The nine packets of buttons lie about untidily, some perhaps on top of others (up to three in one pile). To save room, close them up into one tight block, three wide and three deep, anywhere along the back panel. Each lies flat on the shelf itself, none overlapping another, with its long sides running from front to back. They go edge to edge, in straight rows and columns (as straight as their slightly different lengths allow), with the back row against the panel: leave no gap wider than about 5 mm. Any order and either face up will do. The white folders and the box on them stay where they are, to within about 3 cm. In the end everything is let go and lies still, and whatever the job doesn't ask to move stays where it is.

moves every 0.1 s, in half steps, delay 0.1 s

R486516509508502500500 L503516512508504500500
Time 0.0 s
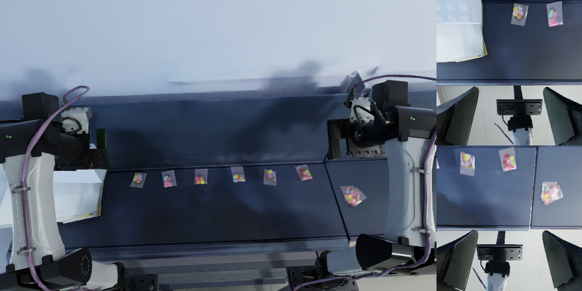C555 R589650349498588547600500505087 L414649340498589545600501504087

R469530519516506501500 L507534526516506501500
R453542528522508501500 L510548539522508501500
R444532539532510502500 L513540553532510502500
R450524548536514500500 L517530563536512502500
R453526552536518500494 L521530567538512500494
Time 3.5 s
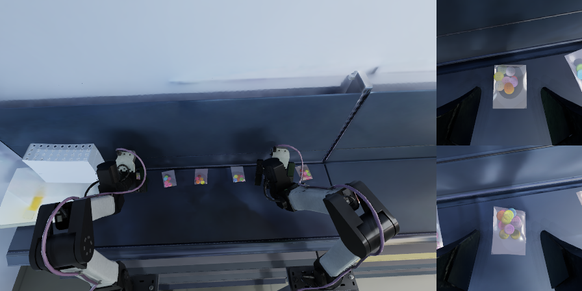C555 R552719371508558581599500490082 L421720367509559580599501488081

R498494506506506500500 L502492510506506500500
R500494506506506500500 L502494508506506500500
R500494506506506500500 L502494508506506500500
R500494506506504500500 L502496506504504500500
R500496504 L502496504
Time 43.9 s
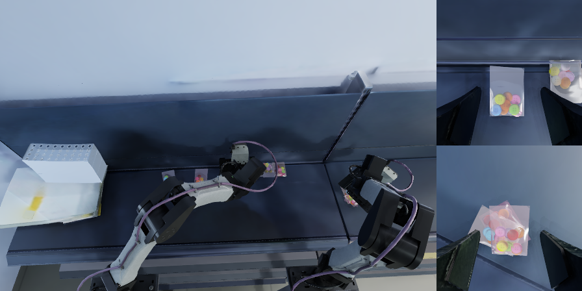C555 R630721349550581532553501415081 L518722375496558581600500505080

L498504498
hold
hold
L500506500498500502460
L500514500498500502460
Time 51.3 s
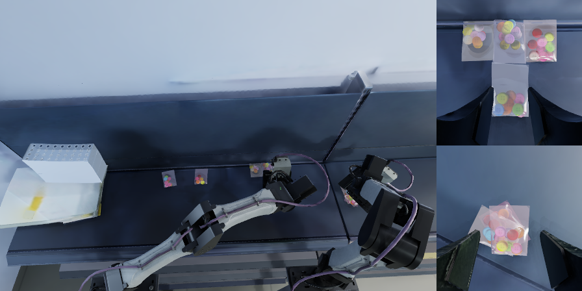C555 R630721349550581532553501415081 L552721362497560580600501504045

L504508502
L506496500
L504496500
L502496500
L500496500
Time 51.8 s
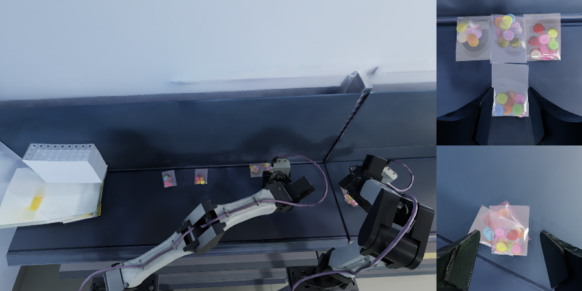C555 R630721349550581532553501415081 L553724362497561579600501503045

L500496500
L500496500
L500496500
L500496500
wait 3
R500500500500500500460 L500498502
R500502500500500500460 L500498504
R500502502500498500469 L498498504
R500504500500500500487 L496504502
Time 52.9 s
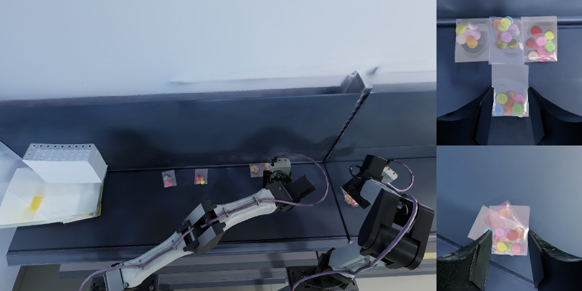C555 R630721350550580532553501415047 L553722362498560580600499503045

R500502500500500500488 L492512502498500504518
R500502500500500500489 L492514502498500504518
R500494500 L492504500498500504514
R500484500 L492494498
R500464500 L491474486
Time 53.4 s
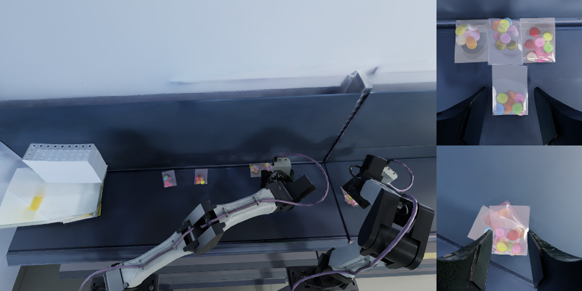C555 R630721349550580532553501415046 L554722362499560580600499503062

R500444502 L485456473
R488440505502488502490 L457450478498498506506
R477440513504478502490 L431438487500494504506
R471456511502474504490 L430424495502492498500
R459470510500470504490 L437412509509492486507
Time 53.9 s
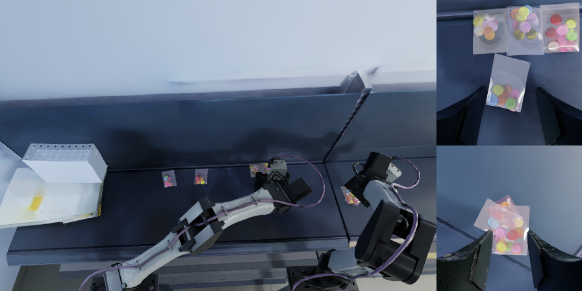C555 R629713348548580535556502417046 L546722359493563577600508502067

R451476514500470504490 L431420521511490485507
R441478515502466504490 L415438520509488488500
R449484514502472504490 L437446519509492488500
R448492507500472506490 L437450515508494490506
R442500503496470506490 L431452511508494490506
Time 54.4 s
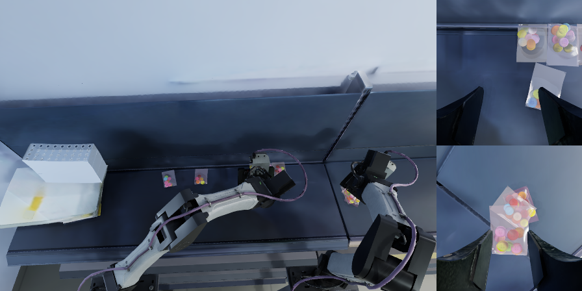C555 R622708350542579544568505426046 L531716361490562578599505509075

R432504501496466508490 L415454510508494492500
R442502501498472506490 L433450513508496492500
R444502501498472506490 L435450515508496492500
R440502501498470506490 L431456513508496492500
R434502503498468506490 L414464506506496494500
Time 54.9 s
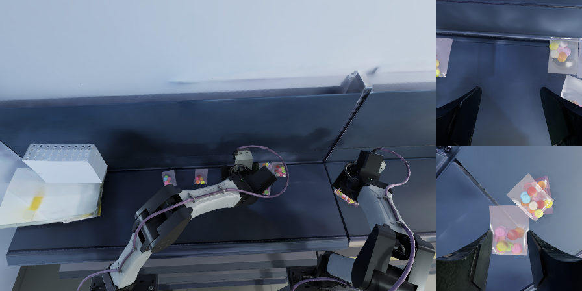C555 R613707350534580550577507437046 L517713363487561578599504513079

R444502501498472506490 L430464507504498494500
R444504501498472506490 L433462509506498492500
R442506501498472506490 L434466507506498492500
R432506501498468506490 L418472504504498494500
R444504501498472504490 L434472505504500494500
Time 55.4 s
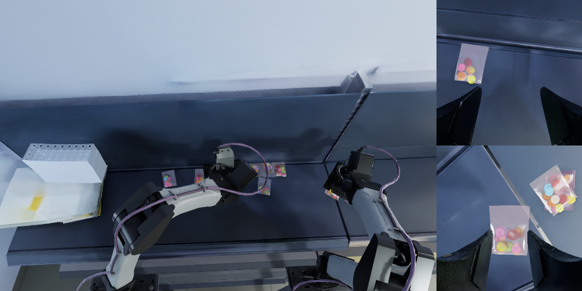C555 R603707351523580555586509450046 L499712365482560578598505519079

R444504501498472504490 L434472507504500492500
R442504501498472504490 L434474505504500492500
R434506501498468506490 L420478502504500494500
R446504499498472506490 L436476503504500494500
R446504499498472506490 L436478503504500494500
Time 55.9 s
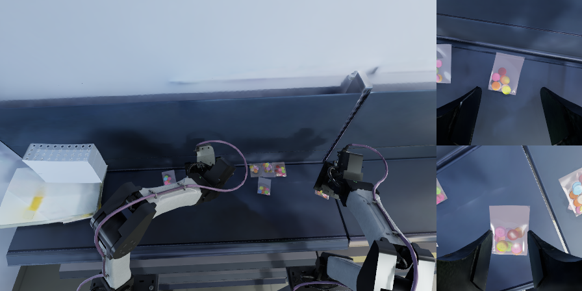C555 R594707352513580558592511464046 L483711367479560577597504524079

R442506501498470506490 L434480503506502494500
R432506501498468506490 L418484502504500494500
R444506499498472506490 L434482503504500494500
R444508501498472504490 L440482505506502494500
R442510503498472504490 L440486503506504494500
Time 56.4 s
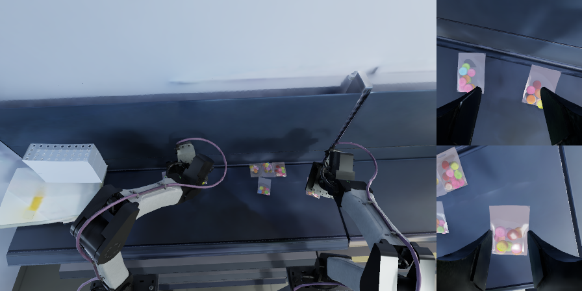C555 R586707352504581559596513476046 L470712368476560576596504528079

R434512503498468506490 L422492500506502496500
R446512503498472506490 L438488503506502494500
R440516507496468506490 L446494505508504494500
R425522512496462506490 L448504505508508494500
R431520515498466506490 L456506502506508494500
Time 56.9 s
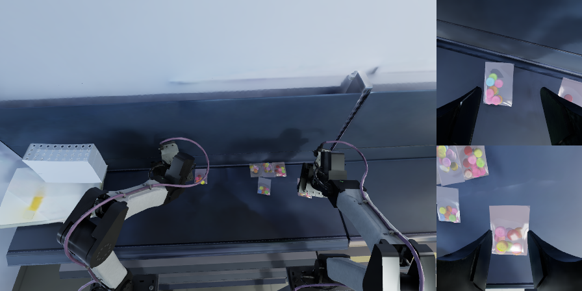C555 R577709352494582557598515490046 L456714369473560575595504531079

R439518525502476506490 L476512501508508494500
R446518535506486504490 L504514504510510492500
R456530546506490504490 L512520501508510494500
R468536550506494504490 L510526496504508496500
R481532551506500504490 L508528492502508496500
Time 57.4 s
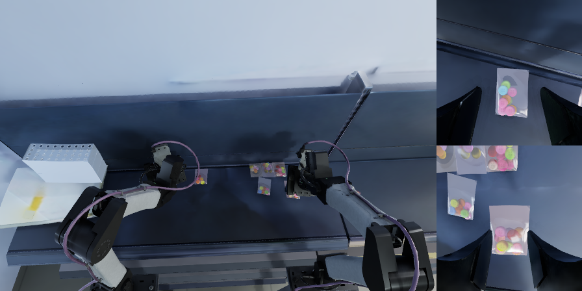C555 R568714354486583553599515502046 L450718371474559577595502530079

R484522545508500504490 L506522490502508498500
R484516541508500504490 L506518490502506498500
R484512539508500504490 L506516492502506498500
R486514535506500504490 L504518490
R486514535506500504490 L503518488
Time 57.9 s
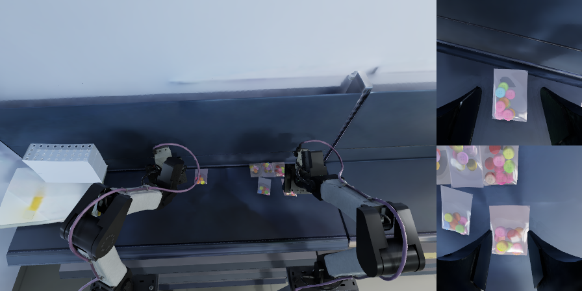C555 R568719358486583554599516502046 L451721371475558578595501530079

R486510531506500504490 L505516486498506498500
R486510531506500502490 L505514486498506498500
R486508533 L505516486498506498500
R488510531 L503516486
R487506527 L503516486
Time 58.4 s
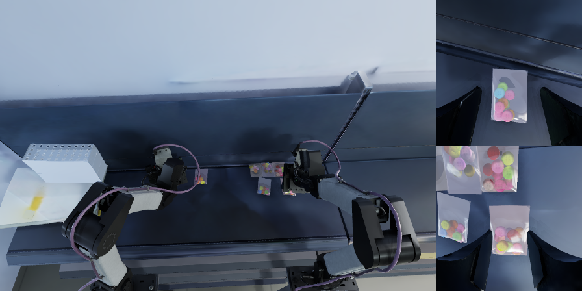C555 R567722360486583554599516502046 L451722371475558578596501529079

R487498527506498504490 L503514486
R487496525506498504490 L503512486
R487496525 L503512486
R489498523 L503512486
R489494523 L503508488
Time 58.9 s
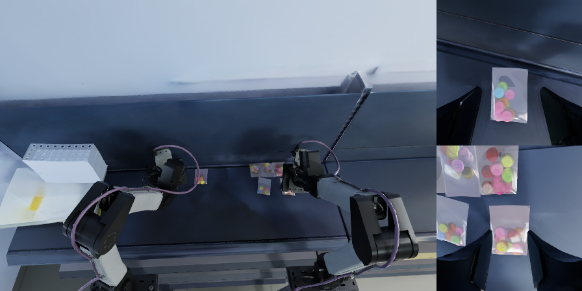C555 R567723361486583555599516502046 L451723370476558578596501529079

R489494517 L502502494
R491494512 L504498498
R492496504 L502498498
R494498500
R496500498
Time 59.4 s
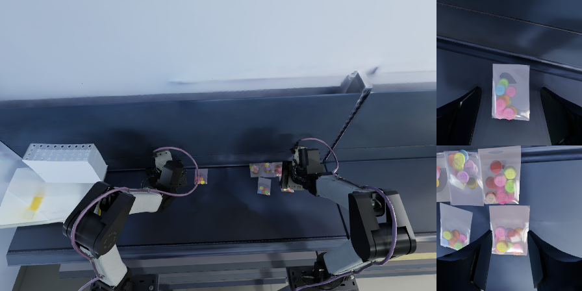C555 R567722364485581556599516503046 L451724370477558578596501528079

hold
hold
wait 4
R496502498
R492502498
R492502500
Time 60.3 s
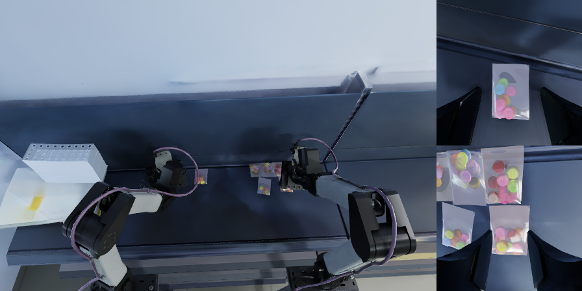C555 R566722364484581556598517503046 L451724370477558578596501527079

R498502500
R504506500498504498514
R504512500500504498508
R504510502500502498505
R504508502
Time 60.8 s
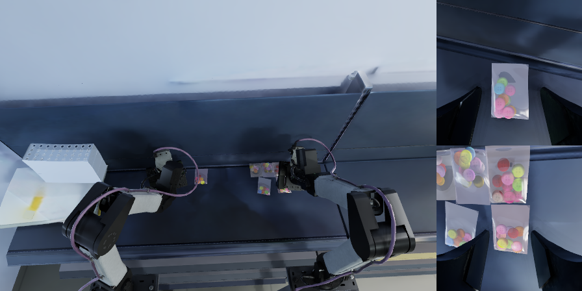C555 R564723364483581556598518504054 L451724370478558578596500527079

R506506500500502498483
R506506498500502498483
R506506498500502498489
R506506498
R506506496
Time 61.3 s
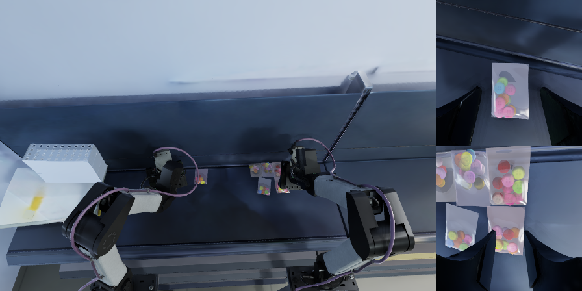C555 R564723364483581556598518504037 L451724370478559578596500527079

R506506496
R504506494498502498521
R504506494498502498521
R504496494498502498513
R504484492
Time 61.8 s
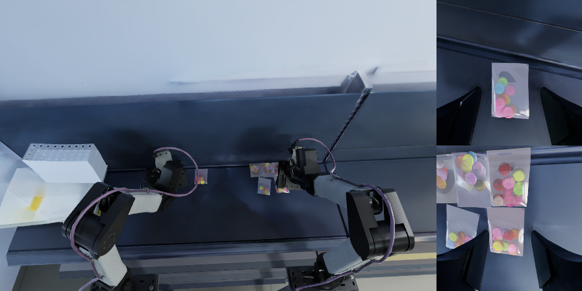C555 R564723364483581557598518504057 L451724370478559578596500527079

R504464494
R504444492
R504422494
R504404500
R476418497502508492507
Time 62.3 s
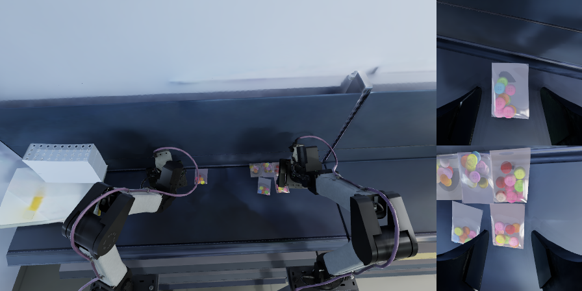C555 R564718364483581556598518503057 L451724370478559578596500527079

R449438487499516486507
R427456478497522482500
R455466484499524484500
R472490491501532482506
R482514493499534480506
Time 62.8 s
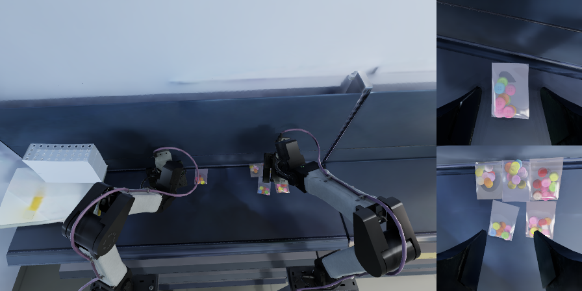C555 R550708363489580558599513501065 L451724370478559578596500527079

R474526493497532478500
R474520497499528480500
R494514504503524484500
R510510506504518490500
R518510507504514492500
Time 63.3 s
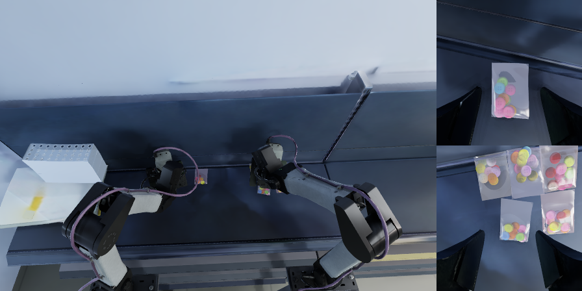C555 R543715361504582557599504489069 L451724370478559578596500527079

R516512507504510494500
R514512503502506494500
R514516499500504494500
R514520497500504492500
R514522497500504492500
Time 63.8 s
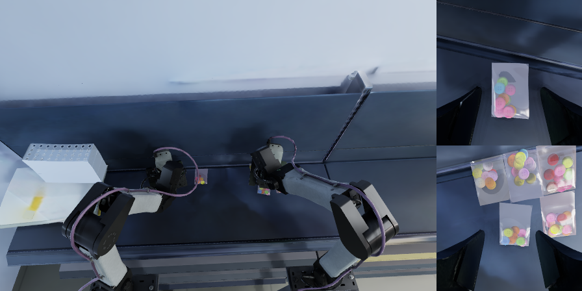C555 R544717363505581558599504486069 L451724369478559578596500527079

R516522497500504492500
R514516497500504494500
R514508497500504494500
R512506497500504494500
R514506497500504494500
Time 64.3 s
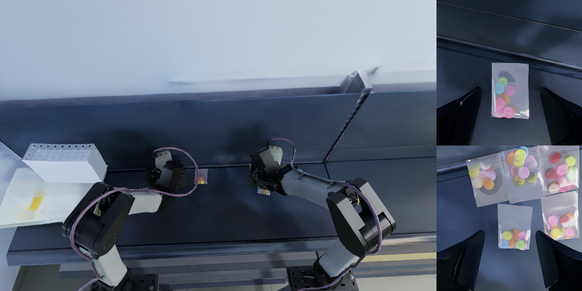C555 R544719363506581558599504485069 L451724369478559578596500527079

R514506497500504494500
R514506495500504494500
R512506495498502494500
R510504496
R506500498
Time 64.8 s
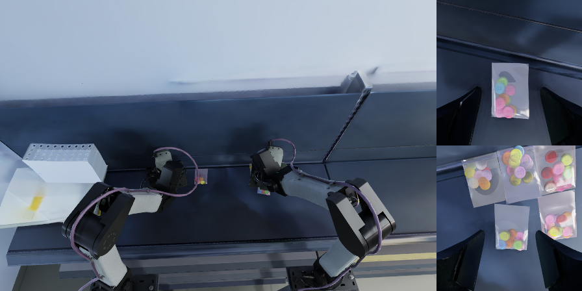C555 R545720362508581558599502484069 L451724369478559578596501527079

R504500498
R504502498
R502502496
R502502498
hold
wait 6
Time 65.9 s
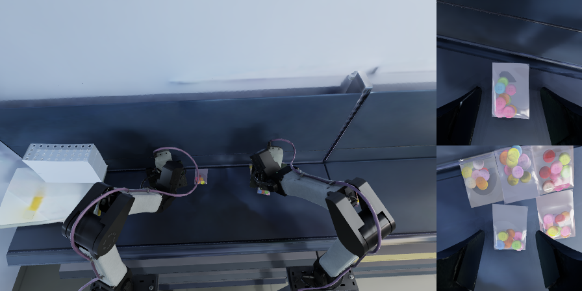C555 R545720362509581558599501484069 L451724369478559578596501527079

hold
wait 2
R498504500502500500496
R498510500
R500516500
R500514502
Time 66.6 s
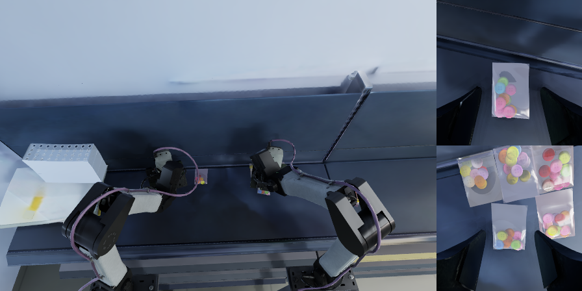C555 R546721362509582557599500484066 L451724369478559578596501527079

R500516502
R498514506
R498514506
R498514506
R498508506
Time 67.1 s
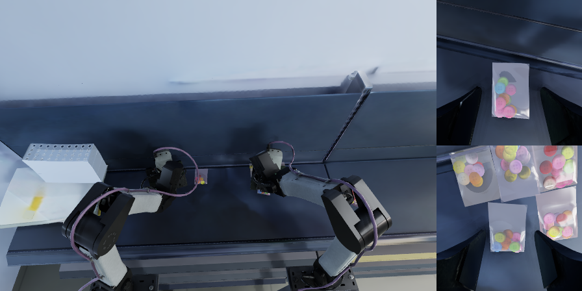C555 R546724361510582556599499484066 L451724369478559578596501527079

R498504506
R496502508
R496502506
R498502506
R498502504
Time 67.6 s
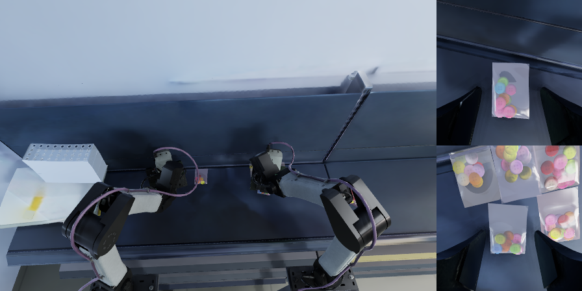C555 R546724362509582557599500484066 L451724369478559578596501527079

R498500504
R498498504
hold
hold
hold
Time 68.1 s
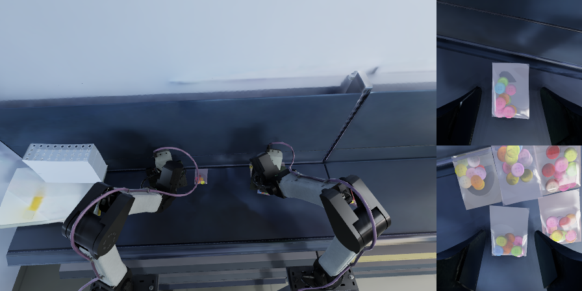C555 R546724362509581559599501484066 L451724369478559578596501527079

hold
R500510498
R500520498
R500518498498500500468
R500516496498500500468
R498516494496498502481
R496516492494498502488
R496516490494498502489
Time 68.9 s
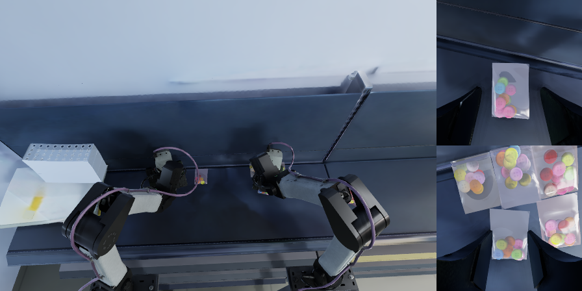C555 R546724363510579560599500483046 L451724369478559578596501527079

R496516490494498502489
R496514490494498502490
R496512490494498502490
R496498490494498502490
R496484490494498502490
R505466484492486492490
R511450479489476481490
R517448475489466473490
R519450475491458472490
R510462490497466480490
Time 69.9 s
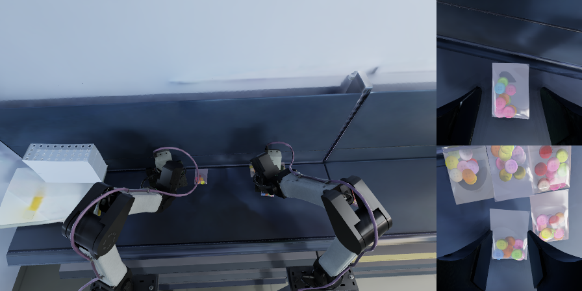C555 R549723360513581557599489494046 L451724369478559578596501527079

R502474502501476488490
R498480504500486494490
R496486508500492498490
R493490512502494500490
R493494514
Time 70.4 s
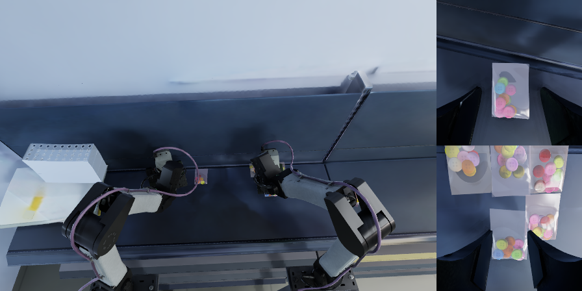C555 R550722360512581557599483502046 L451724369478559578596501527079

R493498518
R491496524504496502490
R491494522504496504490
R491494518
R491494516
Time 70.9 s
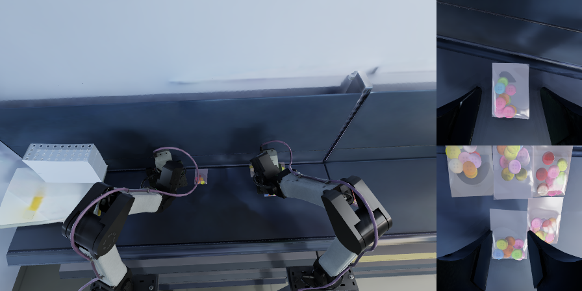C555 R550723361512581557598483503046 L451724369478559578596501527079

R493494514
R493494512
R493494512
R494494510
R494494510
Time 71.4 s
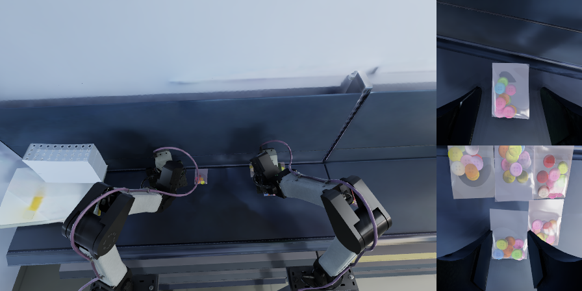C555 R549723361512581558598483504046 L451724369478559578596501527079

R496494508
R498494506
R498494504
R498494504
R498494502
